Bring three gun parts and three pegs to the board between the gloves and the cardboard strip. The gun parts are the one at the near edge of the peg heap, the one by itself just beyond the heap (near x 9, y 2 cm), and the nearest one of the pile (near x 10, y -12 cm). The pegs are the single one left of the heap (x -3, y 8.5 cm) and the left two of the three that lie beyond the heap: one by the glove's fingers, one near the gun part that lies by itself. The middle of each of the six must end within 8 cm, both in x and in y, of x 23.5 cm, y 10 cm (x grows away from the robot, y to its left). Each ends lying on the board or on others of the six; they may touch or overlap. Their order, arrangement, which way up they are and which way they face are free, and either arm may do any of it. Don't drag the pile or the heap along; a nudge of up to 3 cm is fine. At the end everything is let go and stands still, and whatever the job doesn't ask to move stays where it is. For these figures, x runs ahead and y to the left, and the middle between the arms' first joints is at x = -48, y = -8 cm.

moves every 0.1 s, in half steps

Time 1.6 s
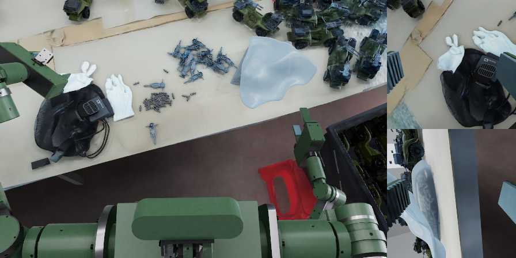C572 R596769349498537593498593463086e573768206 L405697358503584555580531448086e345694320

L515516500494494496460
R495500502 L529532502488488492460
R495500502 L558562502485484491460e524504518
R496500502 L580586501482480490467e538512525
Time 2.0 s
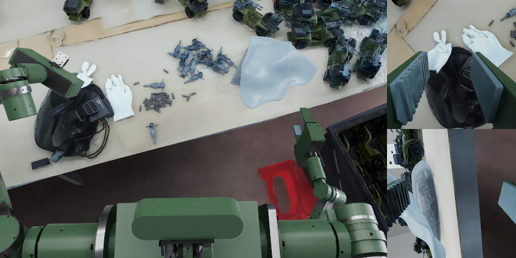C572 R596769349498537593498593463086e573768206 L415707358502588547586522454032e350696323

L588594500478476490480
L593598502474474490493
L597602500474474490500
L594602499474472490500
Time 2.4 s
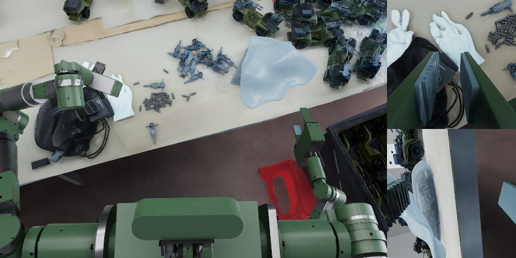C572 R596769349498537593498593463086e573768206 L435728358501596530595508470019e367707330

L590606499473472493500
L584608501473470495500
L569608502476472496500
L556610499477474497500
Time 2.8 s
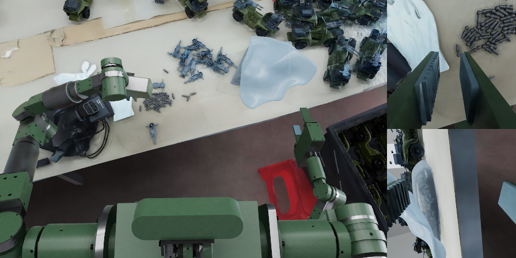C572 R596769349498537593498593463086e573768206 L452752357500599511600501490019e382720330

L530584499481476498500
L509562500484480499500
L498542501489488500500e513534485
L496526502496492500500e509528487
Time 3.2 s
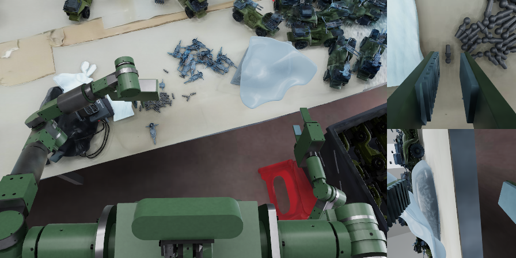C572 R596769349498537593498593463086e573768206 L454764357499600501600501502019e387728328

L498514501
L497504503
L497500503
L495500504
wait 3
L498510496
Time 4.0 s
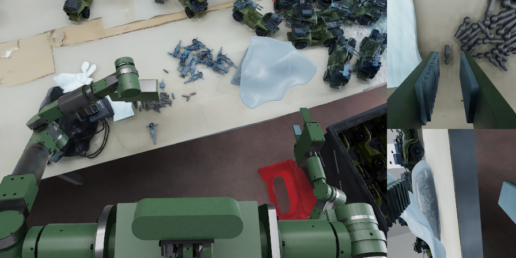C572 R596769349498537593498593463086e573768206 L454765357500600500600500503019e387730327

L497518493
L495526494
L497530497
L499522498e507524486
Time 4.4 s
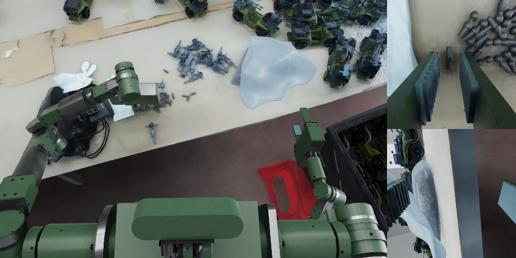C572 R596769349498537593498593463086e573768206 L454770356500600501600500503019e386732325

L499512498e512522488
L500506500
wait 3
L500508500
L500512500
L496510500
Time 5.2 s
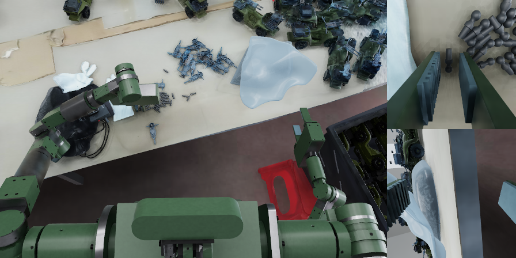C572 R596769349498537593498593463086e573768206 L454771356500600501600499503017e387735323

L493508499e499510494
L497502499
hold
hold
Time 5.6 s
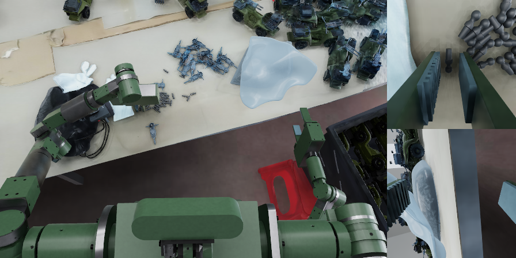C572 R596769349498537593498593463086e573768206 L454771356501600501600499503017e388736323

hold
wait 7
L499504498498498501482
L499504498498498501482
L494504501
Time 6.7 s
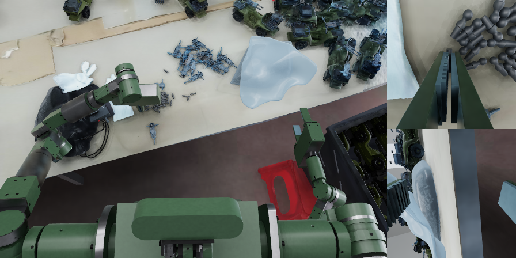C572 R596769349498537593498593463086e573768206 L455771356502600501600498503003e388736323

L496500502
L493504503
L497484499
L497468499
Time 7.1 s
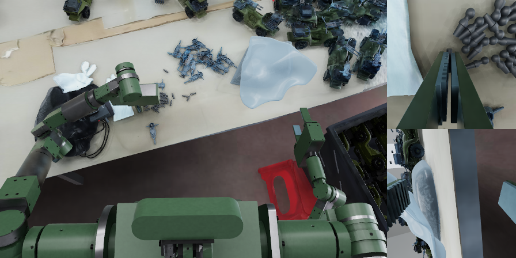C572 R596769349498537593498593463086e573768206 L454770356500600500600500504003e388734324

L491448528500518500498
L484434558500536500498
L476458588502554499498
L469484611502568499498
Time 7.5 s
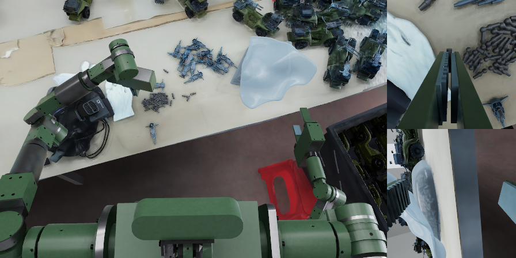C572 R596769349498537593498593463086e573768206 L450760370500600500595500470003e387722330

L465496617500576500498
L467498616500582500498
L466498614500584500500e531456521
L467500616500584500500e549460522
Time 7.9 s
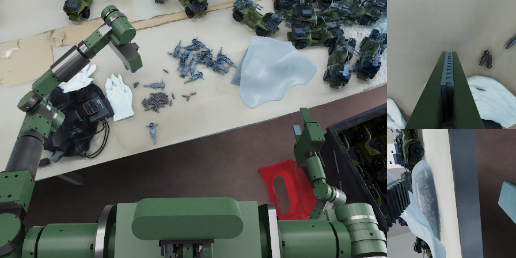C572 R596769349498537593498593463086e573768206 L442760395500600499557499418000e389711336

L475524590500578500500
L500500500500500500500
L500500500500500500500
L492514521500526500500
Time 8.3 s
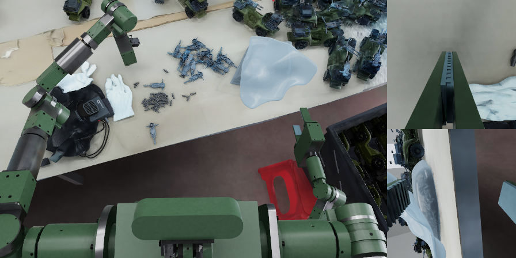C572 R596769349498537593498593463086e573768206 L442762401500600499539499408000e393708337

L493504510
hold
hold
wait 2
L503500497500518500534
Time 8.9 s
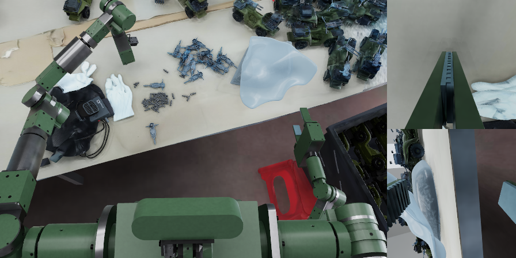C572 R596769349498537593498593463086e573768206 L441763402500600499535499406006e393707337

L503498492500536500534
L507498481500550500521
L510498474500560500500e500532491
L514498463500568500500e500542487
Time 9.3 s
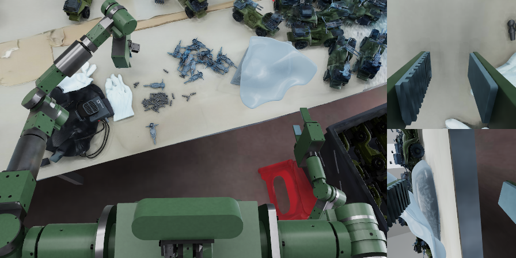C572 R596769349498537593498593463086e573768206 L442762398500600500494500400034e391710336

L519500454500574500500
L519502454500576500500
L514502458500578500500
L511506466500574500500e500528489
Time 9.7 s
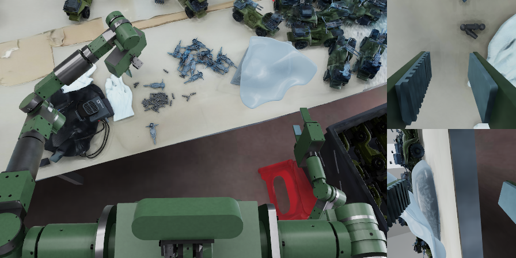C572 R596769349498537593498593463086e573768206 L446762389500600500439500421034e389713335

L508508474500570500500e506534489
L508508479499562498500
L508508483500554500500
L503508488500536500500
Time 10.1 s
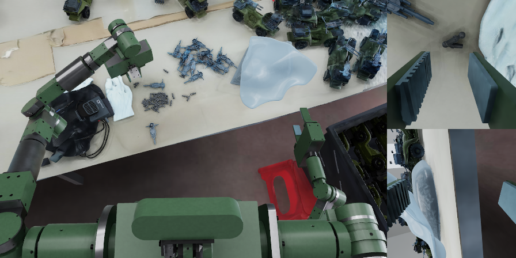C572 R596769349498537593498593463086e573768206 L448764384500600500411500455034e388717333

L502506490500518500500e511526491
L502504495500508500500e519532489
L502506495
L503504497
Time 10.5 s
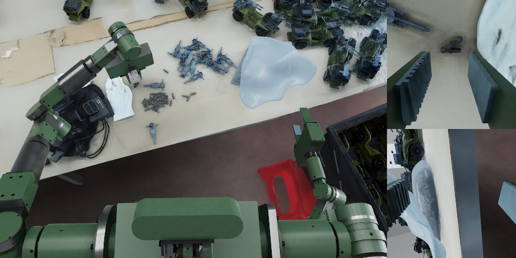C572 R596769349498537593498593463086e573768206 L448765383500600500408500461034e390721332

hold
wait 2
L500510500500502500500
L500520500500504500500
L500526500
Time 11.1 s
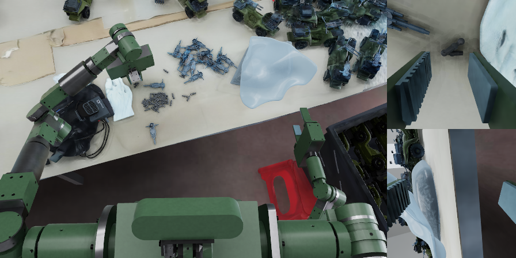C572 R596769349498537593498593463086e573768206 L449767383501600500407500462034e390722331

L499528498500502500500
L499520498e509522491
L498514501e512522492
L500508500
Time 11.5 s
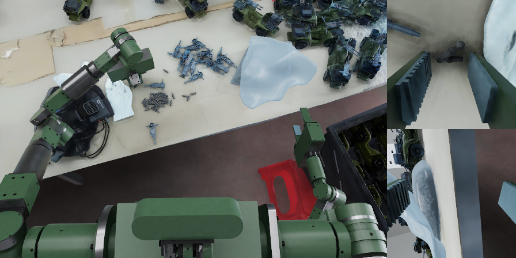C572 R596769349498537593498593463086e573768206 L448771383500600500407500463034e391726330

hold
hold
hold
L500500500500500500466
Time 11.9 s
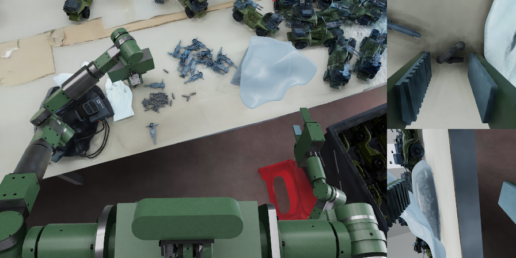C572 R596769349498537593498593463086e573768206 L448771383500600500407500463028e391726330

L500500500500500500466
L500500500500500500480
L500500500500500500479
L500500500500502500479
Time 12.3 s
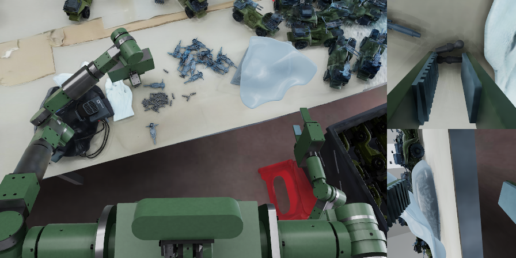C572 R596769349498537593498593463086e573768206 L448771383500600500407500463021e391726330

L498498505
L496496511
L493488519
L490482526
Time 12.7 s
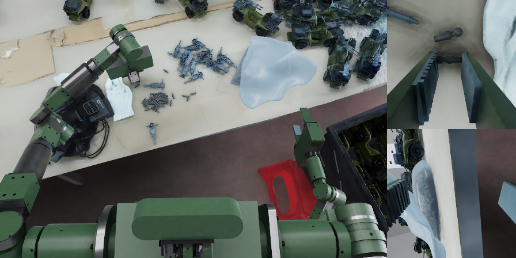C572 R596769349498537593498593463086e573768206 L447770386500600500407500464021e392724331

L493464527500484500490
L496448524500468500490
L502460543500448500490
L506478566500430500490
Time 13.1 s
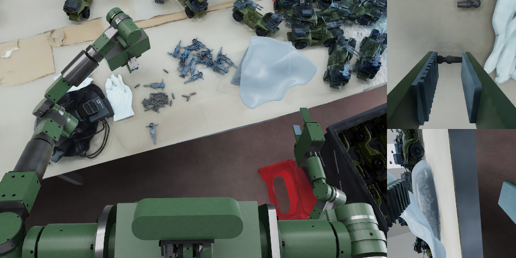C572 R596769349498537593498593463086e573768206 L446762394500600499423499436021e397717334

L508494571500420500490
L509508568500414500490
L511522548500420500490
L506538528500424500490
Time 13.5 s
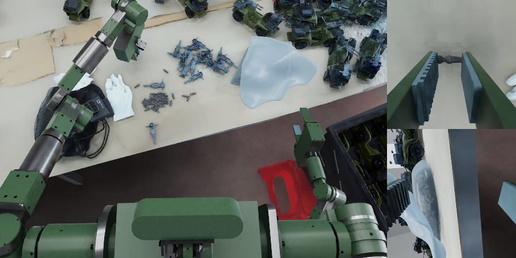C572 R596769349498537593498593463086e573768206 L448765407500600500477500403021e408712337

L501534513500442500490
L501528502500462500490
L502520499500482500490
L502514499e511512495
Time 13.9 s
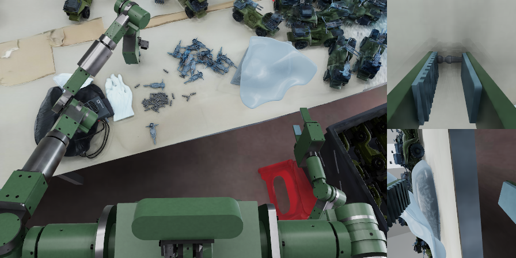C572 R596769349498537593498593463086e573768206 L448770408500600500502500400021e410714336

L500506500e509508496
hold
hold
hold
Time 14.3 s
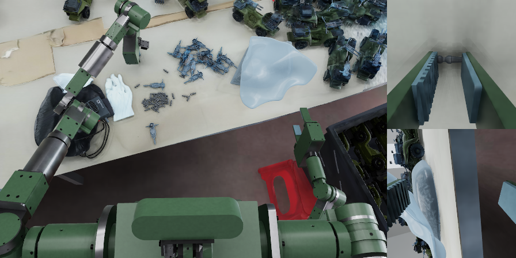C572 R596769349498537593498593463086e573768206 L448771408500600500502500400021e411715335

L500500500500500500514
L500498500500500500509
L500482500
L500468500
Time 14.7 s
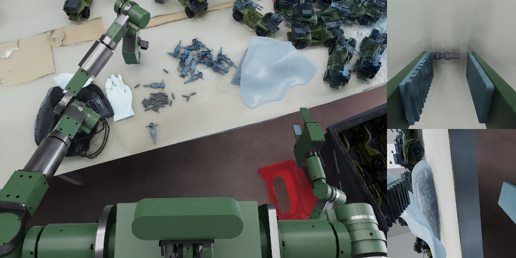C572 R596769349498537593498593463086e573768206 L448770407500600499502499400031e411715335

L500440480500482500500
L501418460500464500500
L503444424500446500500
L501476392500432500500
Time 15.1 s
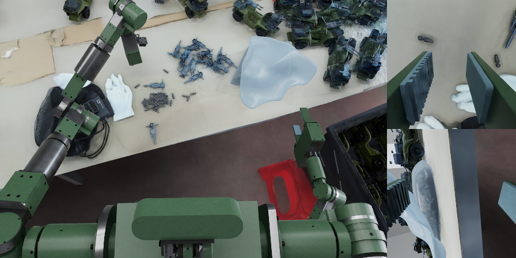C572 R596769349498537593498593463086e573768206 L449755395501600501535500406031e410720333

L502510398500426500500
L501530411498422501500
L502536446497432499500e499554468
L503540479497444499500e487530482
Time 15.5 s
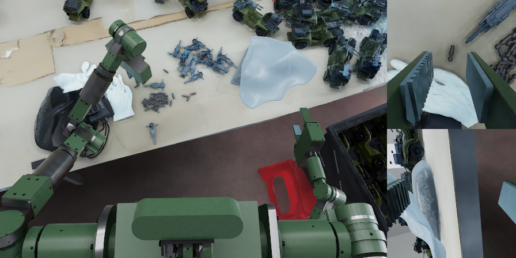C572 R596769349498537593498593463086e573768206 L450760380501600500575499434031e412735325

L499528494500468500500
L501518497500488500500
L500510500
Le486496504
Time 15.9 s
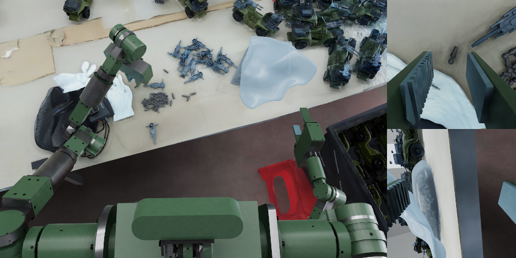C572 R596769349498537593498593463086e573768206 L449764380501600500585499447030e411738323

Le486496504
hold
hold
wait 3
L501510497500528500493
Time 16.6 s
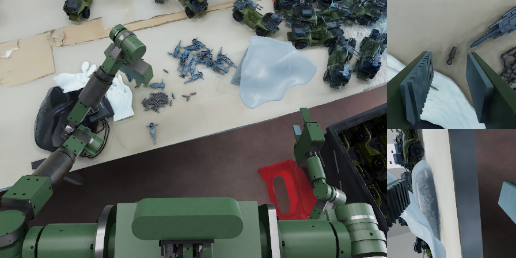C572 R596769349498537593498593463086e573768206 L449765380501600499582499443028e409737323

L503520497500554500493
L499528498500544500500
L499532498500528500500e456494505
L499522498500514500500e461490507
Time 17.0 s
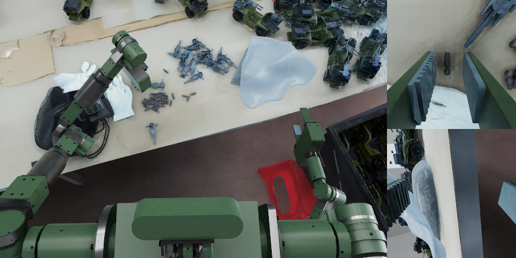C572 R596769349498537593498593463086e573768206 L450770379501600499563499423024e402737324

L497514499
L498506501
hold
hold
hold
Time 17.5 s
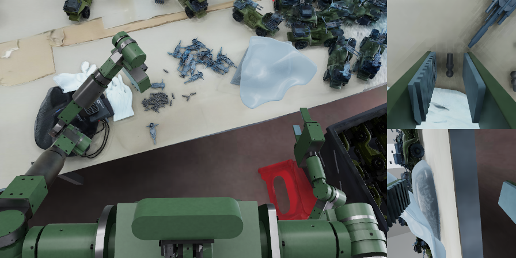C572 R596769349498537593498593463086e573768206 L450771379501600500563499422024e401736324

L500504500500500500476
L500504500500500500476
L500502500500500500492
L500502500500500500495
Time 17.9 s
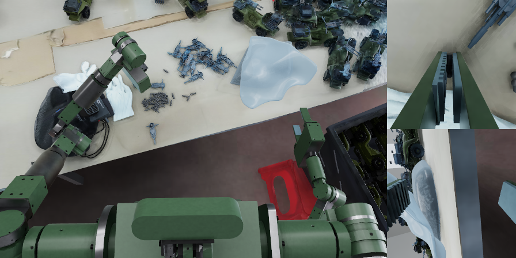C572 R596769349498537593498593463086e573768206 L450771379501600500563499422006e401736324

L500502500500500500495
L500500500500500500495e493496503
L500482500e489484509
L500466500
L490448531500514500495
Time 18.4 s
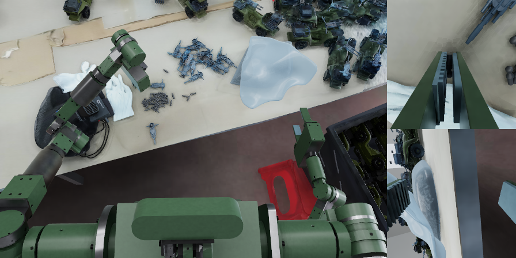C572 R596769349498537593498593463086e573768206 L449767380500600499560499420006e399732327

L482436561500528500495
L473458591502538499495e484404547
L467488612502548499495e493402543
L470514599503550501495
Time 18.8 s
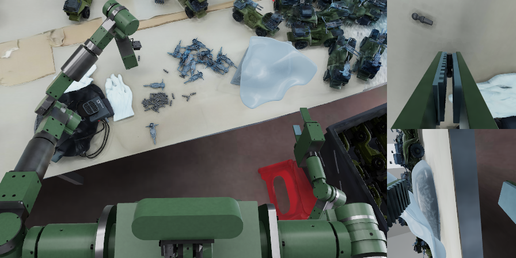C572 R596769349498537593498593463086e573768206 L443762400501600500532500405005e398715335

L480536573501550502495
L492540536500544500496
L499538512500534500496
L501530502500518500496
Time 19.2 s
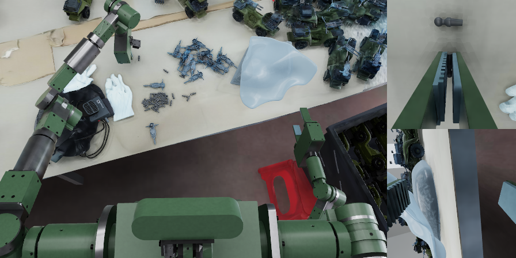C572 R596769349498537593498593463086e573768206 L441770407500600500503500400005e400711337

L500518500
L499508498
Le505510498
Le507510497
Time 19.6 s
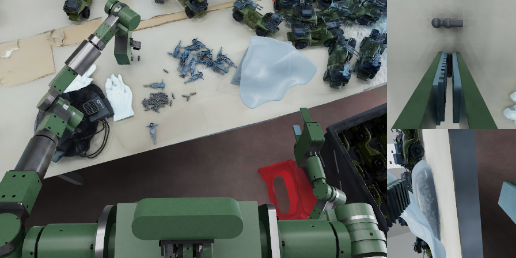C572 R596769349498537593498593463086e573768206 L441771407500600500502500400005e400712336

hold
hold
hold
hold
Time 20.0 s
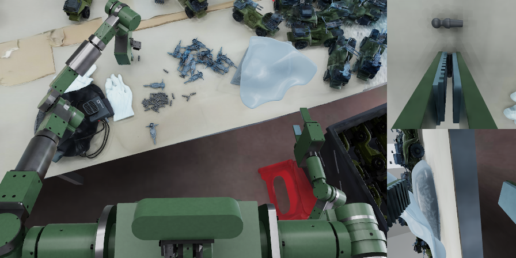C572 R596769349498537593498593463086e573768206 L441771407500600500502500400005e401713336

hold
L500500500500500500530
L500500500500500500530
L500478500500500500517
L500456500
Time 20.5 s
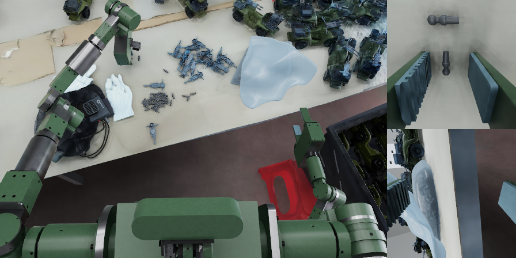C572 R596769349498537593498593463086e573768206 L441769407500600499502499400034e401712336

L520428480
L539406460
L566438433
L587478410500498500500e535552484
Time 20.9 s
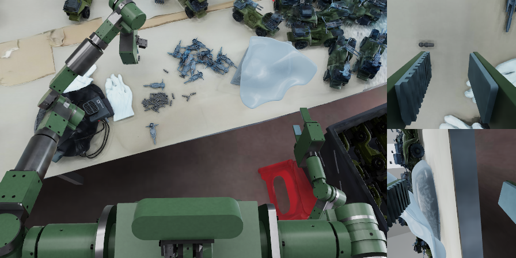C572 R596769349498537593498593463086e573768206 L452754396500600500503500400034e403712336

L589504405e541560479
L583518412
L552528446499500498500
L525540473
